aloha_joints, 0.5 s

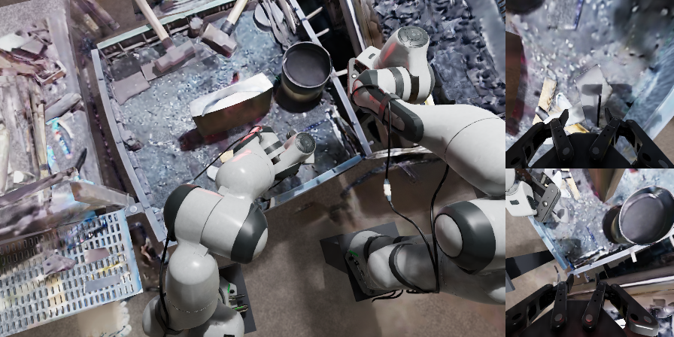R joints 0 1 -8 -130 -1 129 -81, 506 -375 330, -3 0 -100, 96 -29 -3, 50. L joints -26 39 -17 -118 35 145 -14, 403 -64 84, 3 16 -99, -84 -53 -11, 81. Camera 198 92 1304, 18 -5 -98, -25 -97 0
[-0.448, 0.674, -0.302, -2.061, 0.612, 2.530, -0.243, 0.90, -0.005, 0.014, -0.135, -2.268, -0.020, 2.248, -1.411, 0.56]

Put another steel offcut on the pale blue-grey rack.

[-0.469, 0.724, -0.285, -2.033, 0.643, 2.573, -0.285, 0.90, -0.008, 0.026, -0.126, -2.250, -0.011, 2.268, -1.444, 0.56]
